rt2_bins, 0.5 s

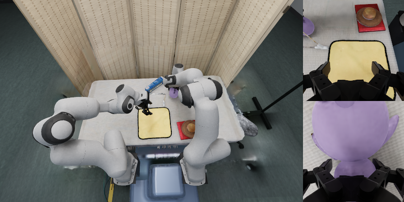R 631 -162 41, 0 0 -100, -34 -94 0, 85. L 353 55 193, 2 -57 -82, -100 -3 0, 85. Camera -172 40 1135, 53 1 -85, 0 -100 -1

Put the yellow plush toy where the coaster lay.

0 128 128 128 128 128 128 0 128 128 128 128 128 128 1
